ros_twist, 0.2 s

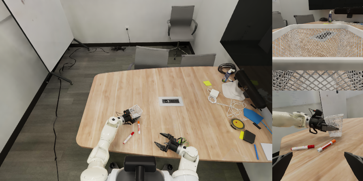R 362 -147 98, 50 86 -12, 83 -52 -19, 89. L 608 38 70, 57 -77 -29, -80 -59 0, 84. Camera -84 2 1196, 66 3 -75, 3 -100 -2

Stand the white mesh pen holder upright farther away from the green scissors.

right_twist: {linear: {x: 0.000, y: 0.000, z: 0.000}, angular: {x: 0.00, y: 0.00, z: 0.00}}
right_gripper: {position: 0.089}
left_twist: {linear: {x: -0.026, y: 0.091, z: 0.012}, angular: {x: 0.01, y: 0.01, z: 0.13}}
left_gripper: {position: 0.073}
